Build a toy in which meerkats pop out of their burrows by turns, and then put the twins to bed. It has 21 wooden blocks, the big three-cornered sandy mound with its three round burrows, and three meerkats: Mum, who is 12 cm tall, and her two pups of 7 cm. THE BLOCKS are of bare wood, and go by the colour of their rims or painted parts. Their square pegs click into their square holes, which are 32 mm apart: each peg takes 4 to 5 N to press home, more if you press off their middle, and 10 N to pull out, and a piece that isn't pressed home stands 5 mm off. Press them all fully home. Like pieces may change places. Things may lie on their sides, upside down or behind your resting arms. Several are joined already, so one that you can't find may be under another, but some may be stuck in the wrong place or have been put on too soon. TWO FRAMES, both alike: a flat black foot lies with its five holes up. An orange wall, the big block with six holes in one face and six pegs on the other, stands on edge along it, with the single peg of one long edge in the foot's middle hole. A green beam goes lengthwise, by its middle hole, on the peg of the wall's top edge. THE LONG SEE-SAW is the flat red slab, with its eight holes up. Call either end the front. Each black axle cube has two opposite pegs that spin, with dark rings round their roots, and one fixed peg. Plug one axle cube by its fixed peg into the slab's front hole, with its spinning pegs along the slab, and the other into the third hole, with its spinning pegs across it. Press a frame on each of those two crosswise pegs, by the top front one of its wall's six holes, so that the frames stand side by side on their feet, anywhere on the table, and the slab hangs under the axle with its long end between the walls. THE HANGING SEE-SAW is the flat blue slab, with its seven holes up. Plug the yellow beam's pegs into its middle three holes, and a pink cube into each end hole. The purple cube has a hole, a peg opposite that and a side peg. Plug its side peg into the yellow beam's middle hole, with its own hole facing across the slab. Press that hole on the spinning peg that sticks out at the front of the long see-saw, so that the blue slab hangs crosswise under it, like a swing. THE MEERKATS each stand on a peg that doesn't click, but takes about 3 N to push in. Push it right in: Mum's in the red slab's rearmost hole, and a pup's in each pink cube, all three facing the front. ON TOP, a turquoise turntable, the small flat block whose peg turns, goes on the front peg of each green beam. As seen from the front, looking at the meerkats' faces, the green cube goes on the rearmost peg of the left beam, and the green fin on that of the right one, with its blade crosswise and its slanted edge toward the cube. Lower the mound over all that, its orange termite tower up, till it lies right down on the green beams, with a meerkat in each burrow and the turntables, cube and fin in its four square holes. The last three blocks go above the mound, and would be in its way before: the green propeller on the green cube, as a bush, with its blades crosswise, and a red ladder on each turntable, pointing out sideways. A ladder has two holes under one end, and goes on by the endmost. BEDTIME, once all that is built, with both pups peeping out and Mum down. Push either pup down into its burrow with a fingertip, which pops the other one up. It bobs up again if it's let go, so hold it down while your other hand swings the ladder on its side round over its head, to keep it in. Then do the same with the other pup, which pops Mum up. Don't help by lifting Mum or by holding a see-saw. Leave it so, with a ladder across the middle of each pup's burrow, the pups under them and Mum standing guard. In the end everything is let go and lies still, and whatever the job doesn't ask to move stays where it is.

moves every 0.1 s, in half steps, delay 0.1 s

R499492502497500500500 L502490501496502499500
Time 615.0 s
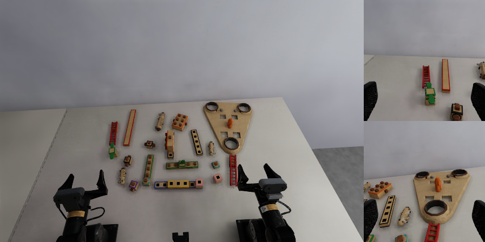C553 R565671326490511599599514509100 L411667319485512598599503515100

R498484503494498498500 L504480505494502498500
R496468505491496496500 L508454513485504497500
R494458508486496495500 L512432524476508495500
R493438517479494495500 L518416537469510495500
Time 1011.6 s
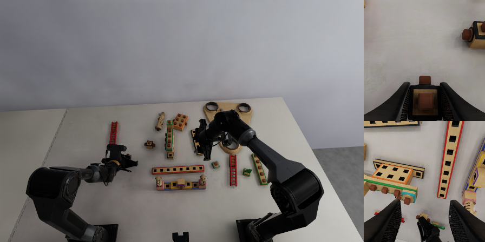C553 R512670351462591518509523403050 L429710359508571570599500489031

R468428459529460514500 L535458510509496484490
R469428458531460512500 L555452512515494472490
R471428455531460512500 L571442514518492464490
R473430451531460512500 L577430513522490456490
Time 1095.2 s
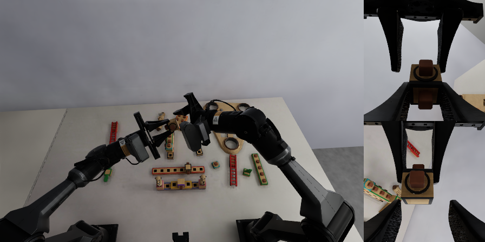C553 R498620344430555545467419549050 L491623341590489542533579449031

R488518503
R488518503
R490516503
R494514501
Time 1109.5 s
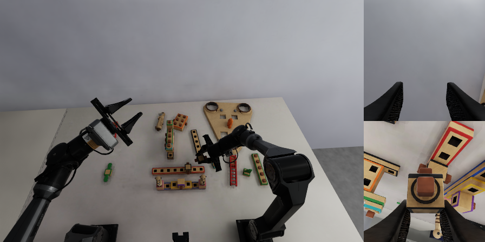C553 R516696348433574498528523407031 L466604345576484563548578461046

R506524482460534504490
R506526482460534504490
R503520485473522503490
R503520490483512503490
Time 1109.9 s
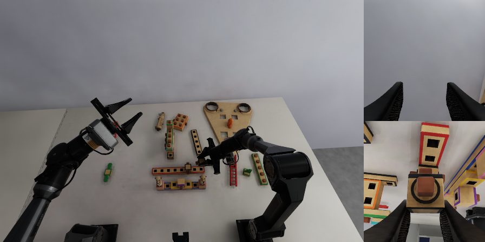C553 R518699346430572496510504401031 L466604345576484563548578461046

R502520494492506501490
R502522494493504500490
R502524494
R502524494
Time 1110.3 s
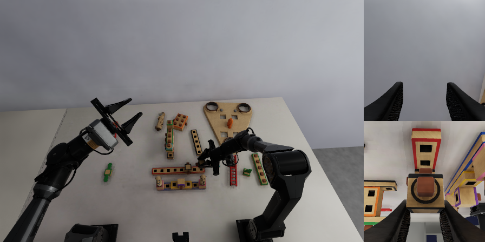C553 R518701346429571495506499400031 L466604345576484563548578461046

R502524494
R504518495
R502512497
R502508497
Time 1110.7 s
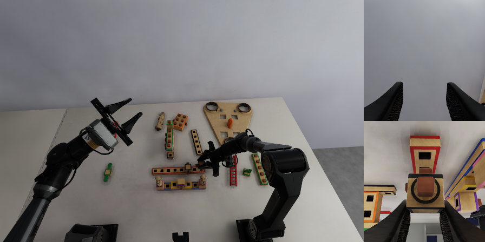C553 R518704346429571495506499400031 L466604345576484563548578461046

R504508495
R504508495
R502508497
R501508496
R502508494
R502506494
R502508494
R502506494
R502506494
R504506495
R504512495
R502514497500502500490
R502518497
R504518498502502501490
R504516498
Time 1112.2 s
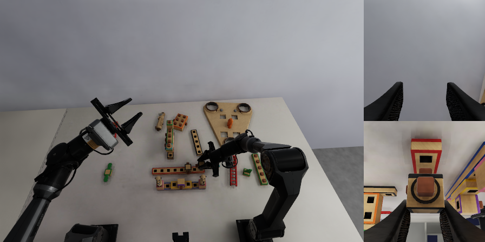C553 R518705346429570496505499400031 L466604345576484563548578461046

R502512497
R502508494
R502508494
R502508494
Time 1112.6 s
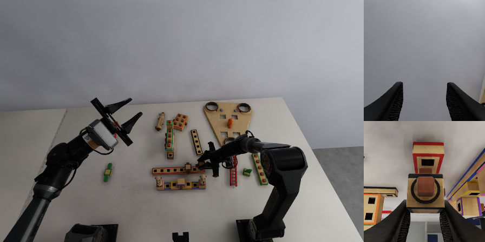C553 R518706346428570497505501400031 L466604345576484563548578461046

R502508494
R502508494
R502508494
R502506494
R502508494
R502506494
R502506497
R502504497
R502504497
R501504496
R502504497
R502504497
R501504496
R502504497
R501504496
R502504497
R502508497
R502512497498504499490
R502514497
R501514496
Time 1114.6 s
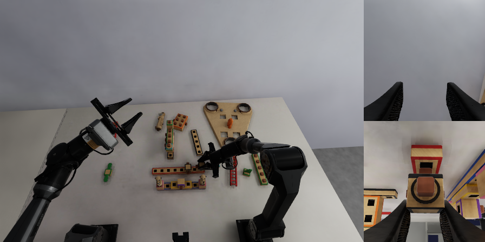C553 R518707346428570497504500400031 L466604345576484563548578461046

R501514496
R499514494
R499512494
R499508494
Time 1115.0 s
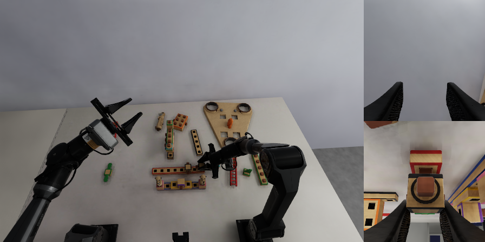C553 R518709346428570498503500400031 L466604345576484563548578461046

R501506496
R501504496
R501504496
R499504494
R500504497
R501504496
R501504496
R499504494
R499504494
R501504496
R501504496
R508518496499498494490
R515530496500496490490
R524544498503496485490
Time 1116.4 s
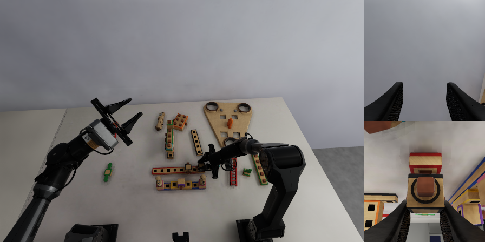C553 R518709346428570498503500400031 L466604345576484563548578461046

R531554498504496481490
R534556497504496478490
R537554497504498478490
R535552496504498478490
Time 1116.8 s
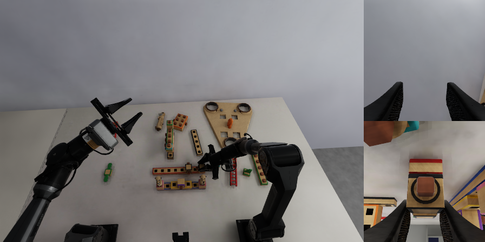C553 R518711346429570497504500400031 L466604345576484563548578461046

R534550497504498478490
R514524498501500491490
R496496499498502503490
hold
hold
R501504498
R501504498
R501504498
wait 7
R501502498500500500520
R501502498500500500520
R501502498500500500516
R499494502
R499492502
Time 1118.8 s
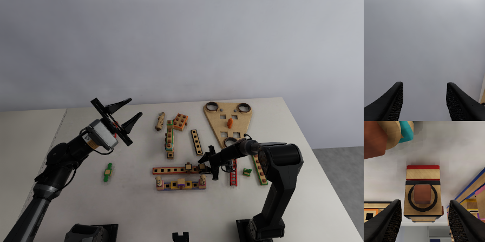C553 R519713345430571497503499400049 L466604345576484563548578461046

R497492500
R497490500
R499490502
R498490503
R498490503
R498490503
R498490503
R498490503
R498490503
R496490502
R497492500
R497492500
R497492500
R497492500
R497492500
R497492500
R497492500
R497494500
R499496502
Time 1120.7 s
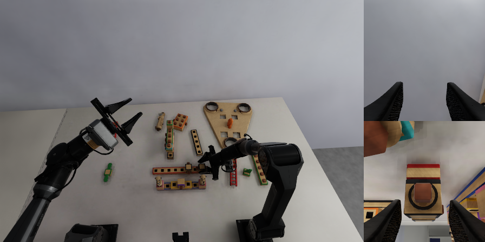C553 R518712345429571497503499400050 L466604345576484563548578461046

hold
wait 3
R507486500
R516474499500500503500
R530462499
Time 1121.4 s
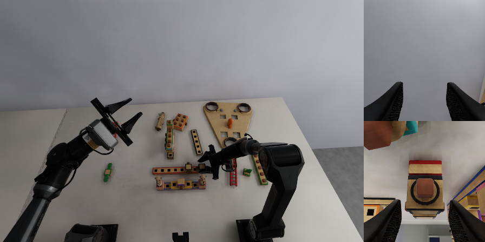C553 R518711346429570498503500400050 L466604345576484563548578461046

R542458500
R540458516511490498505
R533458533522484496505
R519464546532478496511
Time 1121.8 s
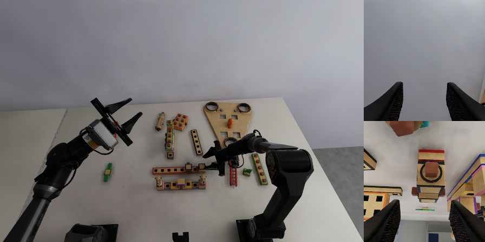C553 R525703348428569499505504400053 L466604345576484563548578461046

R508470550537474497509
R500474552538472498512
R497476552540472496508
R495480551538472495512
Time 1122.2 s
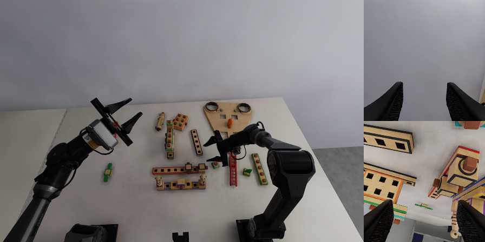C553 R526697356428570504516523404066 L466604345576484563548578461046

R495482548538472495509
R492482546538472495512
R489480546538472495509
R489480546537472492512
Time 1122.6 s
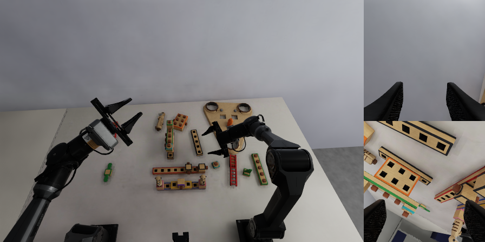C553 R526692365428569510530544415082 L466604345576484563548578461046

R489478546537472492508
R487476545537472492505
R487476545539472494500
R486474544540472492500
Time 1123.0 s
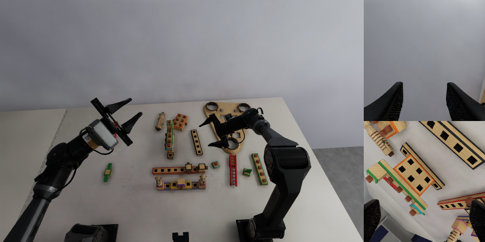C553 R524685374428568516544562435094 L466604345576484563548578461046

R487474542540472492500
R487472542539472491500
R485472541539474491500
R485470541540474489500
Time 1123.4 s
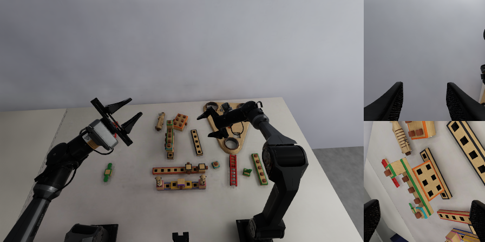C553 R523679382428566521554573458095 L466604345576484563548578461046

R484470540541474490500
R485472538541474490500
R483476537540474489500
R482486536540472489500
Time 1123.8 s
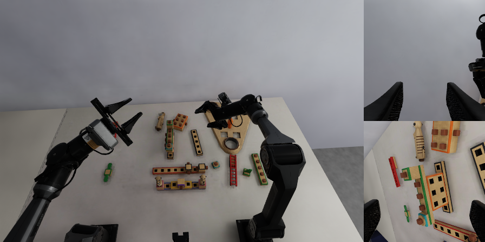C553 R521673388427563527561577483095 L466604345576484563548578461046

R483494534540472489500
R484508533540472489500
R481516533539472491500
R480524535540472492500
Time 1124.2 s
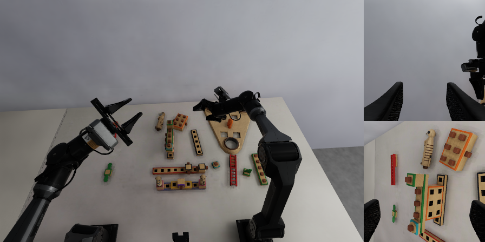C553 R520671393426561529566574510095 L466604345576484563548578461046

R478532534540472492500
R480538535540472492500
R482540539542474493500
R484540540543476492500
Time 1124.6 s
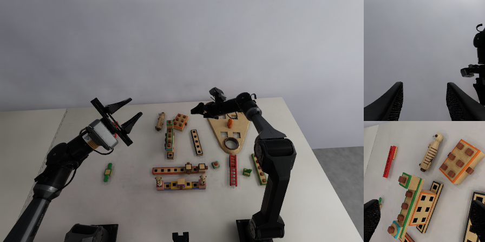C553 R518675396424559527565568534095 L466604345576484563548578461046

R485542538543476492500
R485542538544478490500
R486544537544478490500
R486546537544478490500
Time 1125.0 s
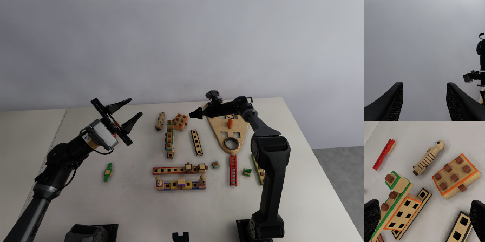C553 R516682400422556528560556558095 L466604345576484563548578461046

R485546534544478490500
R487548532545480488500
R489550532544480487500
R491552530544480487500
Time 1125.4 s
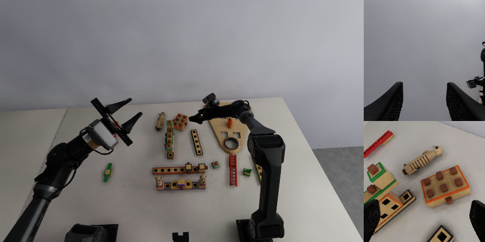C553 R515689404420553529552537577095 L466604345576484563548578461046

R490554527542480486500
R490552525541482488500
R490548525537486487500
R492538521530490489500
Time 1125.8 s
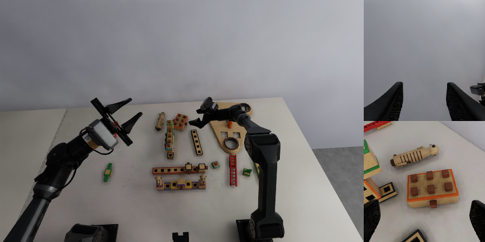C553 R514698408420551531543512590095 L466604345576484563548578461046

R487530518519494491500
R484522516511498495500
R481520516507500497500
R481520513
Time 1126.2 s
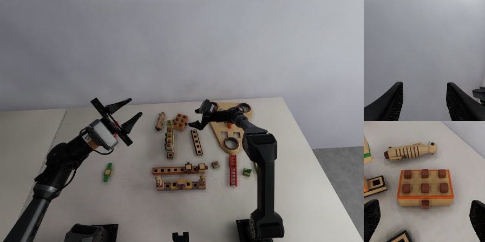C553 R513702410420550533538501592095 L466604345576484563548578461046

R482520514
R483520513504502498500
R485518511
R489516509
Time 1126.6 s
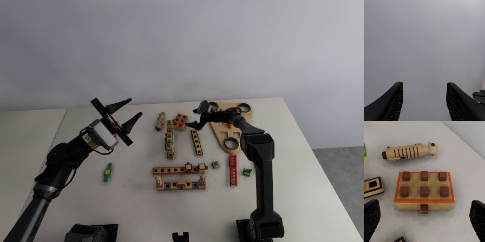C553 R510704412420550533537499593095 L466604345576484563548578461046

R494512508
R495510506
R497510508
R497510508
R495510506
R495510506
R495510506
R496510505
R496510505
R495510506
R496510505
R496510505
R489516509
R480522510498502499500
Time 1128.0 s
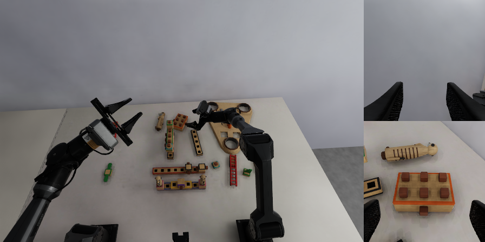C553 R509704412420549533537498593095 L466604345576484563548578461046

R468530514
R460536515497500498500
R458536517
R462532515
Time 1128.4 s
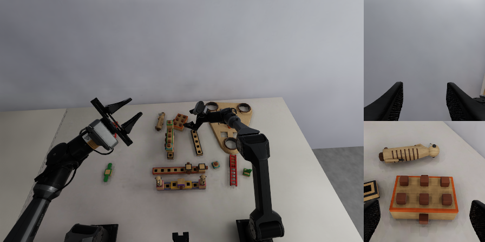C553 R505707414419549532536499593095 L466604345576484563548578461046

R471530513
R480524510
R483522510
R485520511
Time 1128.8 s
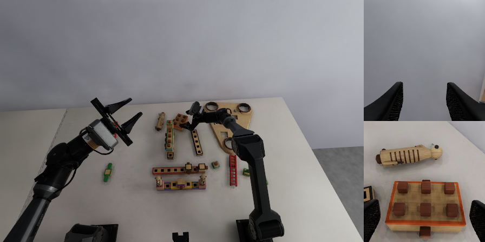C553 R500710415419550531536500593095 L466604345576484563548578461046

R483522510
R484520508
R484522508
R484520508
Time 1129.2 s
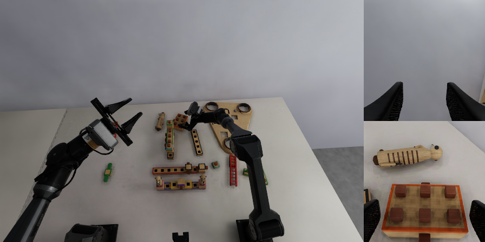C553 R499711416419550531536500593095 L466604345576484563548578461046

R490518507
R494516505
R496514505
R496514505
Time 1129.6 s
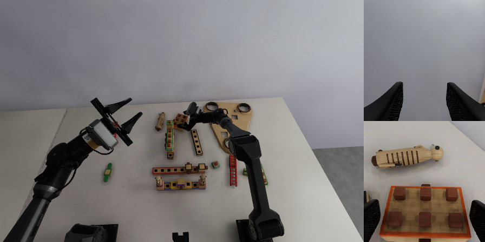C553 R497712417419550531536500593095 L466604345576484563548578461046

R496514505
R496514505
R496512505
R498510503
R498508503
R499508502
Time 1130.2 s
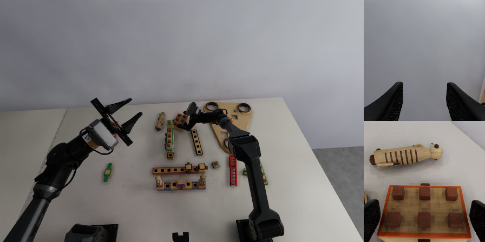C553 R497713417419550531536500593095 L466604345576484563548578461046

R499508502
R499508502
R499508502
R499508502
R499506502
R498506499
hold
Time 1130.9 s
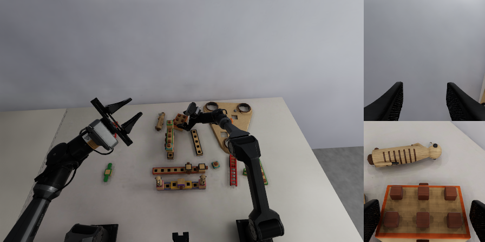C553 R497713417420550532537499593095 L466604345576484563548578461046

hold
hold
R500502500500500500460
R500502500500500500460
R500502500500500500460
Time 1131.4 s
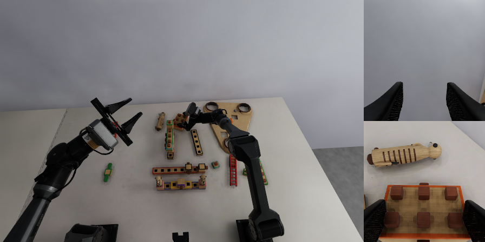C553 R497714417420551532537499593081 L466604345576484563548578461046

R500502500500500500460
R500502500500500500460
R500502500500500500460
hold
